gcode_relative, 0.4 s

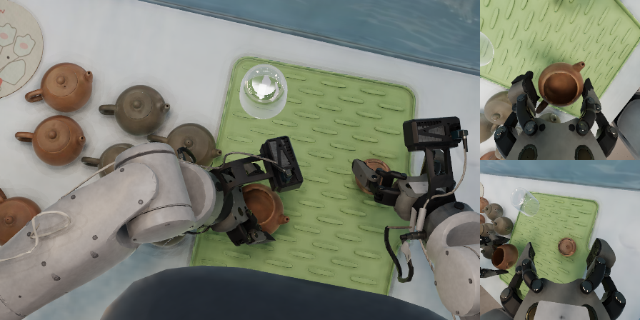R 428 -145 102, 63 43 -65, 35 -90 -26, 106. L 325 25 62, 17 -49 -86, -86 -50 11, 85. Camera 179 18 1012, 22 5 -97, 22 -98 0

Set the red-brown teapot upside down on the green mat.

T1 G91 G1 X-13.3 Y22.8 Z26.4 A14.2 B-9.8 C3.0 S105.8
T2 G91 G1 X19.1 Y-3.2 Z27.9 A-12.2 B18.0 C7.9 S44.1
